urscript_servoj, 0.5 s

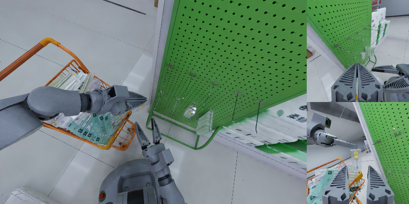R joints -92 6 -10 -128 10 0 8, 497 -92 840, 98 20 1, 19 -91 -37, 81. L joints -31 48 79 -104 -57 34 -32, 579 -96 928, 23 -76 -61, -97 -15 -18, 1. Base. Camera 342 -63 1431, 40 -13 -91, -15 -99 8
servoj([-1.5993, 0.1021, -0.1757, -2.2382, 0.1811, 0.0077, 0.1408]) # right
rq_move(84) # right
servoj([-0.5408, 0.8382, 1.3831, -1.8229, -0.9866, 0.5987, -0.5589]) # left
rq_move(252) # left
set_base([0.000, 0.000, 0.0000])

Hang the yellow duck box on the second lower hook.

servoj([-1.5925, 0.0813, -0.1844, -2.2354, 0.1928, 0.0199, 0.1243]) # right
rq_move(83) # right
servoj([-0.4813, 0.8434, 1.3371, -1.8330, -0.9590, 0.5880, -0.5799]) # left
rq_move(255) # left
set_base([0.000, 0.000, 0.0001])
